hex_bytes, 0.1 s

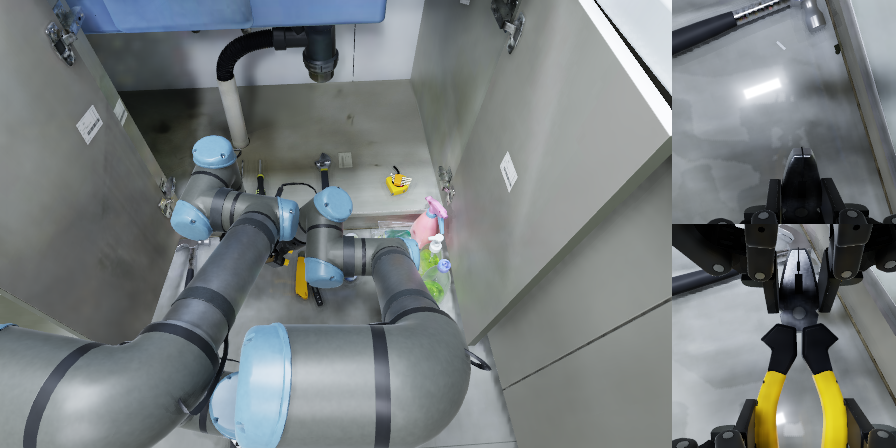R -170 892 503, -56 82 14, 24 0 97, 58. L -243 859 522, -5 100 1, 24 0 97, 29. Camera 1007, 0 84 55, 100 0 0

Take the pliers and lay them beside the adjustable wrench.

800800800800800800CBB800800800800800800FFF
